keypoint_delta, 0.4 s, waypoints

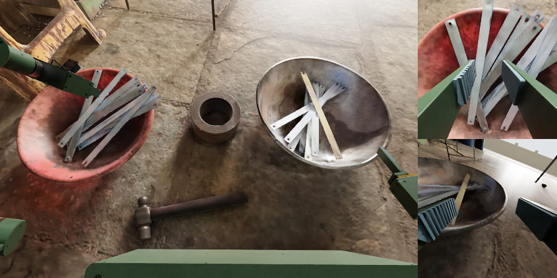R 469 415 167, -1 36 93, 96 -27 11, 86. L -353 429 363, 11 91 39, 92 5 -39, 36. Camera 579, 0 90 43, 100 0 0

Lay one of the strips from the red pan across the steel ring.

R500500500 L493522569493514434503520453
